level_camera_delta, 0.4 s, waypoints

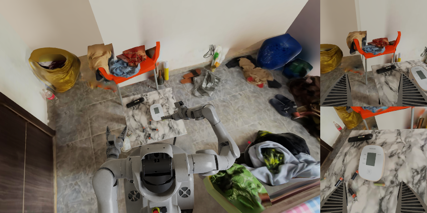R 56 1280 633, -52 78 33, 78 29 55, 119. L -304 1171 486, -7 35 93, 100 1 7, 119. Camera 1408, -1 87 48, 100 1 0

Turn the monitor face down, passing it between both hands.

R434538543492519469500
